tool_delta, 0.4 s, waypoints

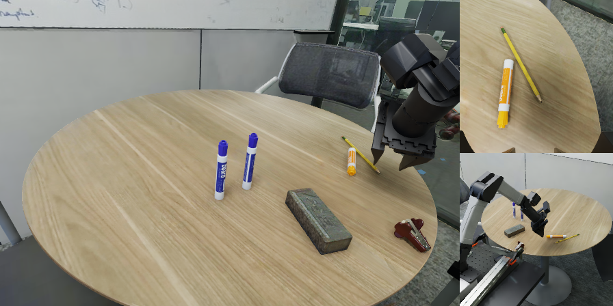R 338 263 452, 26 76 60, 93 -2 -37, 44. Camera 334, 4 51 86, 100 -8 0

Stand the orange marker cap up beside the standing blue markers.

R511495499501502503499
